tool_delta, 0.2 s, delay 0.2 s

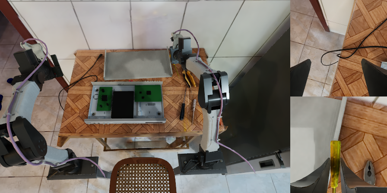R 181 782 689, -21 61 76, 96 0 27, 17. L -458 665 490, -24 59 77, 95 -1 30, 87. Camera 856, 1 88 47, 100 -1 0

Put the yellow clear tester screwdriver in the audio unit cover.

R530444525497503503486 L500500500
